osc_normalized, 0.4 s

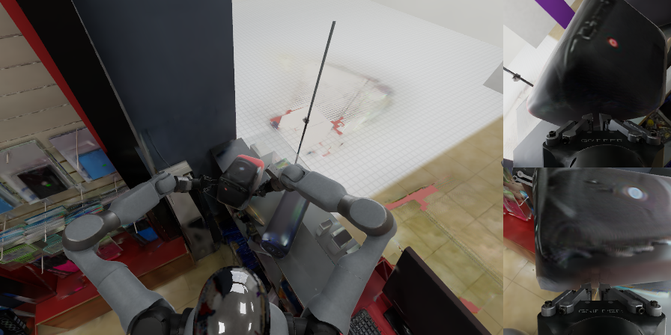R 591 -31 147, 23 53 -82, 87 -48 -7, 11. L 645 146 148, 43 -73 -53, -77 1 -64, 11. Camera -64 -28 1143, 64 1 -77, 4 -100 2

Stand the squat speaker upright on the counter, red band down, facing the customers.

[-0.052, 0.016, 0.198, 0.037, 0.085, 0.006, 0.76, -0.043, 0.021, 0.199, 0.022, 0.072, 0.000, 0.76]
